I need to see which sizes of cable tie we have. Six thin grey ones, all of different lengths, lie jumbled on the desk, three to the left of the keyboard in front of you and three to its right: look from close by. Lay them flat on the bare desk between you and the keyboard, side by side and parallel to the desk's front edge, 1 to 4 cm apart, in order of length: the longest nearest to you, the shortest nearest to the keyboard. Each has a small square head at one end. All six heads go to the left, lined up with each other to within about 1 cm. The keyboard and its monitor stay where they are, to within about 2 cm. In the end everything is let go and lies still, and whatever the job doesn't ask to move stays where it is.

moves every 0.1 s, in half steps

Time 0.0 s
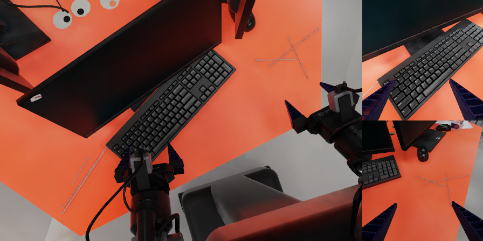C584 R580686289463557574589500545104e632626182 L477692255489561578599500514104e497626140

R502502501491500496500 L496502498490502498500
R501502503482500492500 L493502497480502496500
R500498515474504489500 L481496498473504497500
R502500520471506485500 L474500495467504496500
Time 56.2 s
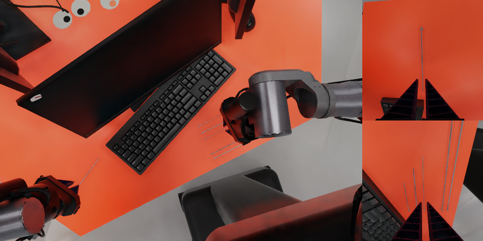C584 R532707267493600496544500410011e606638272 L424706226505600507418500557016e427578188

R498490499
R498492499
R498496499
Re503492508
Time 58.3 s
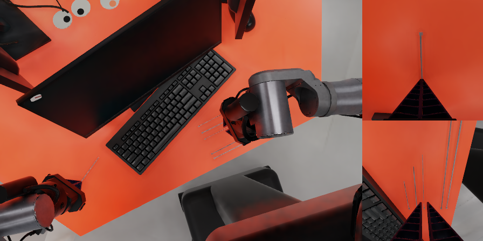C584 R532705266493600496544500410011e606637273 L424717226505600507418500557002e426587190

hold
L501492498
L501484498
L504468502
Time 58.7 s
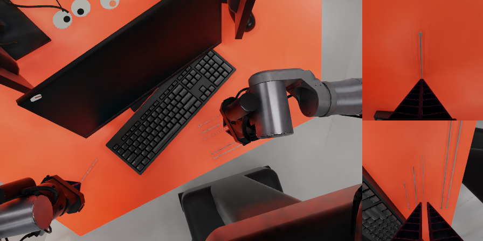C584 R532705266493600496544500410011e606637273 L424715226505600507418500557002e426586190

L510456507
L520450513
L531448514
L522468510
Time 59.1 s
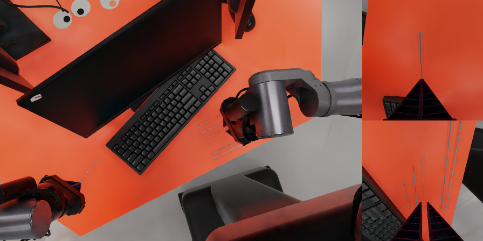C584 R532705266493600496544500410011e606637273 L428705227505600507418500557002e427577188

L508490506
hold
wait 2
R523498512 L527496512500504500499
R549496523 L557492520500508500499
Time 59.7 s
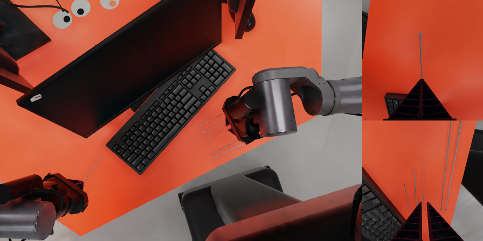C584 R535705268493600496544500410011e609636274 L431704228504600507418500558002e427576188

R536498518 L547494516501506498499
R534496517500500500507 L548496515501506498499
R549496523499500502507 L557498519500508500499
R561496531 L576500527501512498499
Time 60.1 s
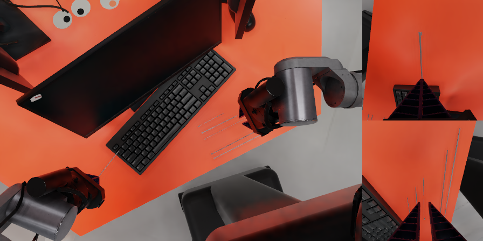C584 R543705272493600496544500410017e617634274 L440703231505600506421500561002e427577189

R538496517 L549500517501508498499
R538496519500500500505 L550498515501506498499
R550496524500500500505 L559500519500508500499
R562496534 L578500527502512496499
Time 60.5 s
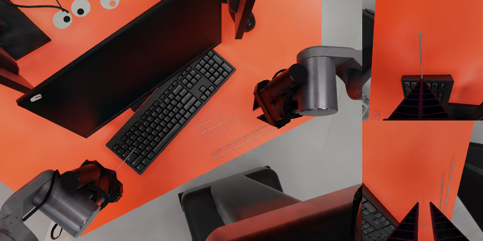C584 R553704277493600496544500410022e627630274 L452703235505600506424500566002e426582192

R538498519 L547498516503506499499
R540498519500500500505 L546498516503506499499
R550496524499500502505 L560500518500508500499
R562496534 L575500524501510498499
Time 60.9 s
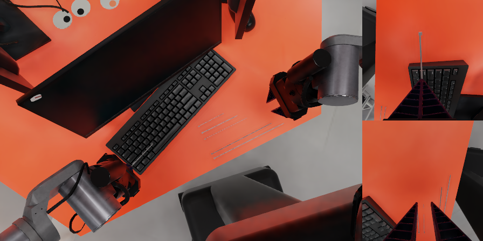C584 R565703283492600496544500410026e636624273 L465703239506600506429500570002e426589196

R538498519 L547498516501508498499
R540498519500500500505 L547498516500506500499e503540512
R552496525500500500505 L558500521500508500499e508556521
R566496533 L577500523500510496499
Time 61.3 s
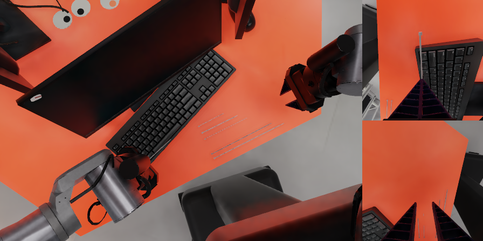C584 R575702287492600496545500411031e644619271 L476703243506600506433500574002e427598200

R540498519 L545500513
R537498521500502500505e520492485 L547498518503506499499
R545496522500500500505e523486482 L557500519502508501499
R555498529 L575498522501510498499
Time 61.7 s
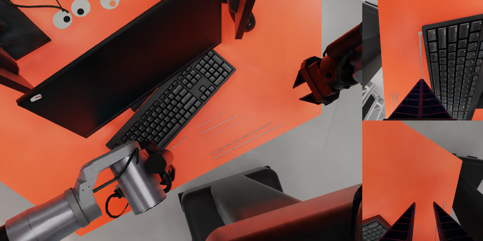C584 R584701292492600496545500411035e649615268 L488703246507600506436500577002e430607207

R534498517 L546498514500506500499
R529498515500502500505 L544500515500506500499
R532498516500500500505 L557500519500508500499
R540498519 L570500524501510498499e541558540
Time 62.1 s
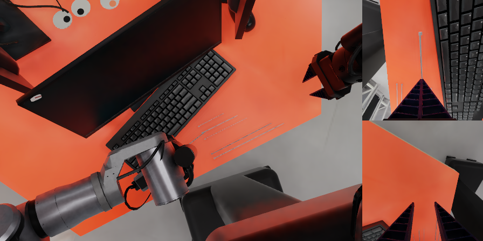C584 R591701295492600496545500411040e652611267 L499703250507600506441500581002e436615215

R525498513 L542502514500506500499e528540521
R521498511500502500505 L542502514500506500499
R523496512500500500505 L556504518499508502499
R527496514 L570504524500508500499
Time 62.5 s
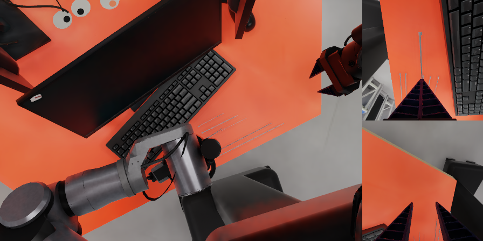C584 R595700297493600496545500411044e654608266 L511703253507600505445500584002e443623222

R516498509 L541504516
R515498506500502500505 L539510515500506500499e536530518
R516498507500502500505 L553518519500508500499e551538522
R519496511 L568520519498508499499
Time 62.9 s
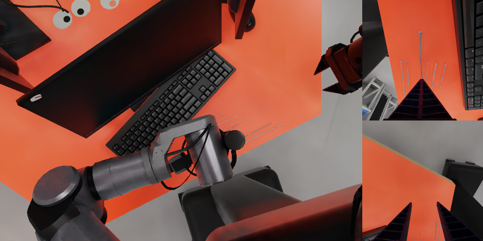C584 R598699299493600496544500410048e655607265 L522706257508600505450500586002e453630228

R513498506 L542516514
R513498506500500500505 L543518517500506500499
R515496506500500500505 L553524519500508500499
R516496509 L552520516500506500499
